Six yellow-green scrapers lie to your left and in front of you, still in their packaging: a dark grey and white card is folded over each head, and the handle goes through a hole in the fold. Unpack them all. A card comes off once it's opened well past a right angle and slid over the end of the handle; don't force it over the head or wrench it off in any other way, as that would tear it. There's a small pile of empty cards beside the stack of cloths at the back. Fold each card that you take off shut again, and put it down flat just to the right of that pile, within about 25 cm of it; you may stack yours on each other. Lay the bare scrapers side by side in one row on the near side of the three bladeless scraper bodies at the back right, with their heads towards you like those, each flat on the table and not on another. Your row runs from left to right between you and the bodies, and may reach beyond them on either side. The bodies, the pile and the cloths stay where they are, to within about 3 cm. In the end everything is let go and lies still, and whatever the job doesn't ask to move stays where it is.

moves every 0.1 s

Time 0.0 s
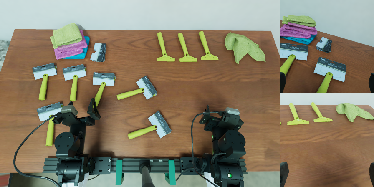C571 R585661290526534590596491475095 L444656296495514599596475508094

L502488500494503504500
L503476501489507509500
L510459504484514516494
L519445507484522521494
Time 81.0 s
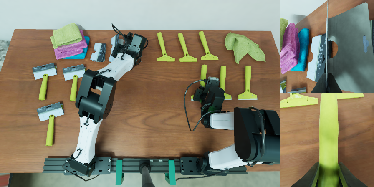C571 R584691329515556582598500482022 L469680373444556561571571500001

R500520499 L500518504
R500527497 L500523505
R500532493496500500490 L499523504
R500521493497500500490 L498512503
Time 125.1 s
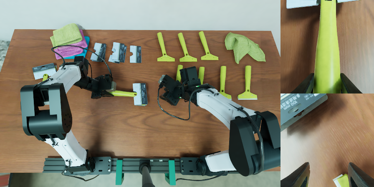C571 R530688315447582521549509587044 L470688315566575495495498400027

R471500492509454524494 L499529498500502503490
R475501495512455527500 L500525498500502505490
R482499498514462526495 L500516499501502506490
R486497501515468525500 L501510499501501507490
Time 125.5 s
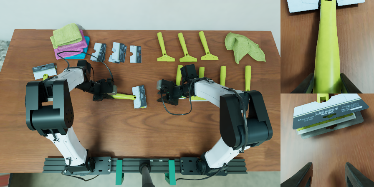C571 R526692312427569499510512599038 L469695314564577495494499400027

R489492503513479520500 L501504500500501506490
R492491506511487515500 L501500500500501506490
R493491505507493510500 L499500501500501506490
R495493505503496507500 L499500502501501506490
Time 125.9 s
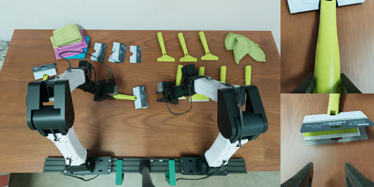C571 R524691312421561495497503600037 L470696314563577495494498400027

R497495505501497506500 L498500502501501506490
R497495505501498505500 L497500502501501506490
R498497504501499504500 L497501502501501506490
R498498501 L497500502502501505490
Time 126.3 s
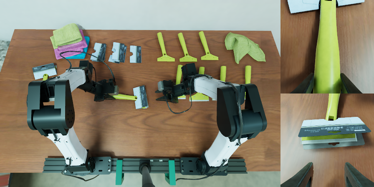C571 R523690313419558495495502600037 L471696314563578494494498400027

L497500502502501505490
L496501502501501504490
L496501501500500503490
L496502502
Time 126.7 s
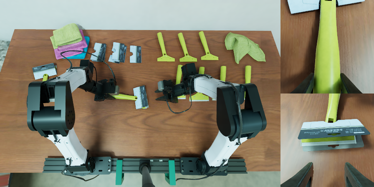C571 R523690313418557495495502600037 L471695314561579495493498400027

L496502502
L496502502
L496502502
R493513500499501502500 L496502502501500505490
R486524500499501505500 L496502502501500507490
R476525494496501503500 L496502501501500508490
R470520483492500501500 L496503500500500508490
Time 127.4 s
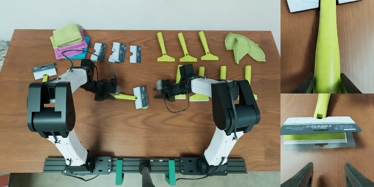C571 R520695317416554499496495600037 L471695314558581495493499400027

R463509481492500500500 L496504500500500507490
R463504484492501499500 L496504500500500507490
R469503485491502498500 L496504499500499505490
R475502487492502497500 L496503499500499504490
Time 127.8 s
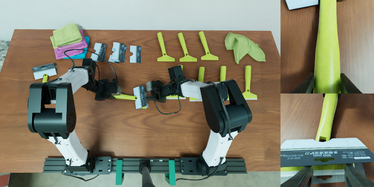C571 R508694315415552497494497600037 L471696315554584495493498400027

R479495490493503496500 L496503499
R479487493495503496500 L497503499
R478483495498505495500 L497502499
R476477499501507493500 L498502498
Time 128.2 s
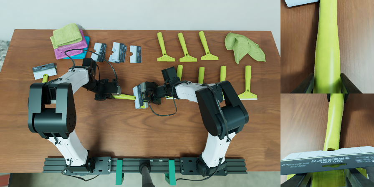C571 R503694313417556494496504600037 L470696315552585495493499400027

R480484502502508493508 L500503498499500495490
R484495503502508493508 L501504497498500489490
R498510502501507496511 L504503497498501487490
R509521499501505497508 L505504497498501485490
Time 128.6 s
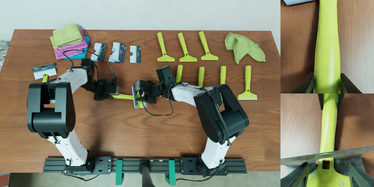C571 R498692315419558501501500600050 L468697315553585496493499400027

R506523495499506497500 L508503496498501486490
R499525492496508497500 L509501496498501488490
R485518494496507497500 L510500497498501489490
R475515493495504496500 L510500497498501489490
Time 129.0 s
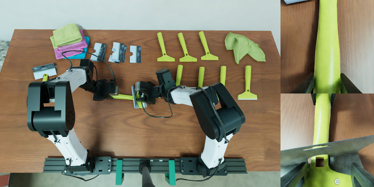C571 R497696315419558506506499600052 L468698315554584495493499400027

R475513491495502496500 L510500497499501489490
R479507497498502497500 L510499498499500490490
R488504500499503498500 L510498498499500491490
R493504501500503498500 L510498497498500491490
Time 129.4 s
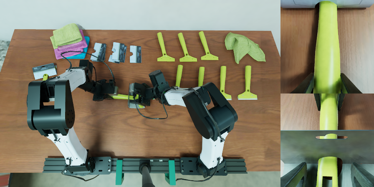C571 R492698314419559504506502600052 L468698315557582495493499400027

R496504500500502498460 L510498497499500492490
R496505499500502498460 L509497499500501494490
R498506499500502497468 L508497498500501495490
R499506499501502497478 L508497498500501496490
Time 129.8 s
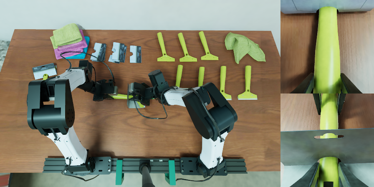C571 R491697314419558503506503600023 L468698315559581495493499400027

R499506499501502497478 L507497498500501496490
R499506499500502497478 L506497499500500496490
R499506499500502497490 L504484503501500496519
R499506499500502497490 L503471507503499497519
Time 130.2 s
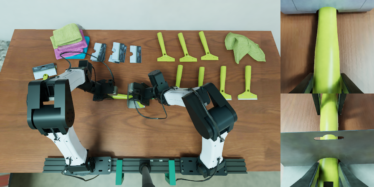C571 R490697314419559504506502600023 L469697314560580494493497400037

R500504499500502497490 L497456508502492498515
R502502498 L487445515504485503500
R504502500 L489446513501464506500
R505502501 L490455513497446509500
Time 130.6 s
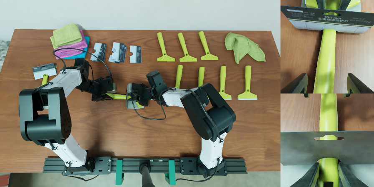C571 R489697313420559504507501600023 L469687314561579504509498400045

R505502500 L493470501489434505500
R505502500 L494481494483430501500
R505502500 L496487491483429495500
R505502500 L495487493486428491500
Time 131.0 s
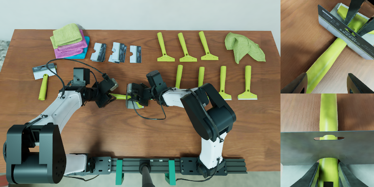C571 R489697313420559505507501600023 L471683311552580530564488424045

R505501500 L495485492490429487500
R505501501 L496483492494430483500
R504501501 L496483491497438483500
R503501500 L495484490499445483500
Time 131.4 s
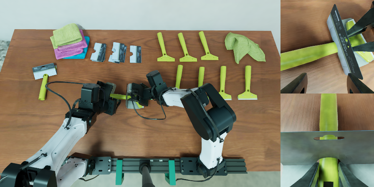C571 R489697313420559505507501600023 L475682304541577550591472469045

R502501499 L491486497500461489500
R502501499 L489487503502474495500
R502501499 L488487509504483499500
R502501499 L489487509505488500500
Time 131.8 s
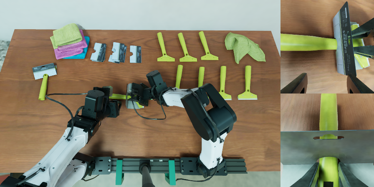C571 R489697314420560505507501600023 L475682301536576554593464489045

L490486510506490501500
L490485510507491502500
L491485510507492502500
L491485510507492502500
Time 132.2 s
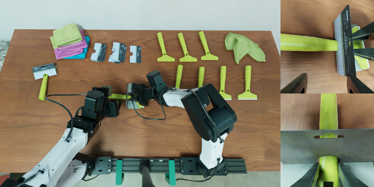C571 R490697314420560505508501600023 L475681302535575556593464491045

L492488508506494502500
L494493506504495502500
L496496505502497501500
L498498503
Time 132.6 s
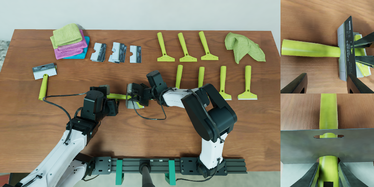C571 R490697314420560505508501600023 L473679303531574560594466494045

L500498502
L500498501
L501498501
L501498501
L501498501
L501498501
L501498501
L501498501
L500498501
L500498502
L515503501501500501500
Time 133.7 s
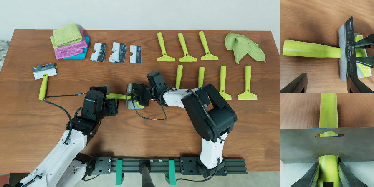C571 R490697313420560505508501600023 L473679304530574561594466494045

L531507501501500502500
L533517504500499504508
L524525509499496505508
L509525512500494505500
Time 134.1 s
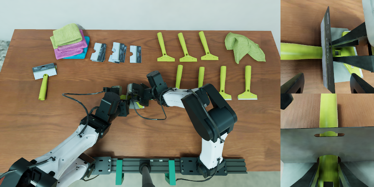C571 R490697313420560505508501600023 L485684305531574560594469490052

L501522512500495504500
L497513507500496502500
L497508502
L497503501
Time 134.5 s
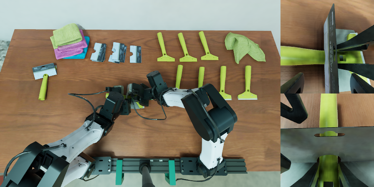C571 R490698313420560505508501600023 L485687307528574561595471493052

L497503501
L498503501
L498503500
L498504500500499501460
L498503500499499501460
L498503499499500501469
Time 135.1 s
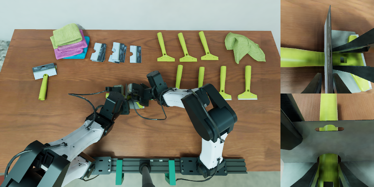C571 R490698313420560505508502600023 L485688307527574562595471493007

L498502499499500501487
L499502498
L500502498
L500502498
R499485503501499501490 L501485502501500499500
